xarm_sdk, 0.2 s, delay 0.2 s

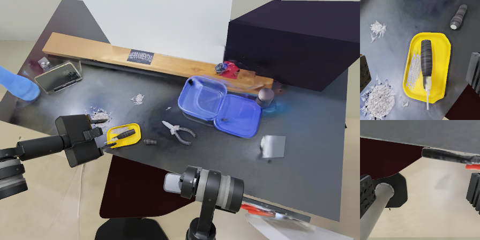R 480 -427 81, -1 1 -100, -1 -100 -1, 80. L 615 -114 118, 45 -37 -81, -85 -47 -25, 79. Camera 469 -465 750, 32 16 -93, 13 -98 -13
right.set_servo_cartesian([479.8, -427.2, 80.9, -179.3, 0.9, -0.7])
right.set_gripper_position(850)
left.set_servo_cartesian([615.1, -114.2, 118.1, -162.6, -31.8, -70.6])
left.set_gripper_position(843)

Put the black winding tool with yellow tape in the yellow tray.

right.set_servo_cartesian([481.6, -427.2, 82.5, -179.3, 0.8, -0.7])
left.set_servo_cartesian([615.0, -112.0, 126.9, -162.2, -32.1, -70.8])
left.set_gripper_position(849)
